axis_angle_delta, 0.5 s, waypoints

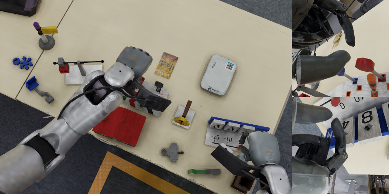R 438 -167 82, -6 24 -97, 77 63 11, 4, tips -32 155 33, -8 153 79, -19 121 31, -40 123 35, -59 115 34. L 476 185 134, 2 18 -98, -100 6 -1, 14, tips 45 -121 82, 40 -144 117, 16 -111 61, -1 -116 67, -23 -112 66. Camera 140 -5 1228, 25 13 -96, 47 -88 0

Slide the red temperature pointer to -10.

right position: 0.6 -1.6 -1.7; rotation: -0.92 -0.37 0.11 14.5; gripper: 0.1; thumb: 0.0 0.0 0.0; index: 0.0 0.1 0.0
left position: 0.0 0.0 0.0; gripper: 1.9; thumb: 0.0 0.0 0.0; index: 0.0 0.0 0.0
